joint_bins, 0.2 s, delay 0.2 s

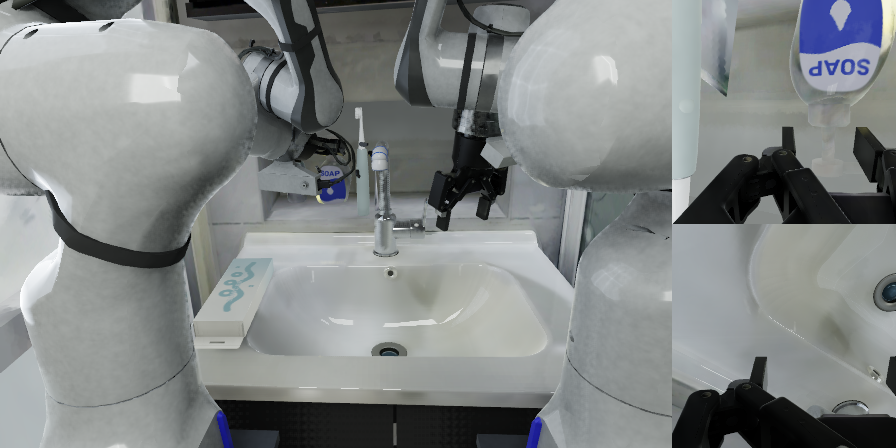R joints 20 7 -13 -147 19 162 -46, 483 -149 88, 14 10 -99, -56 83 0, 89. L joints -8 25 4 -118 -148 140 158, 724 101 178, 87 -39 -31, 41 91 0, 50. Camera -305 -6 375, 94 9 -34, 8 -100 -5

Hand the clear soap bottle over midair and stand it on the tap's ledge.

128 128 128 128 128 128 128 255 125 129 131 129 128 127 127 143
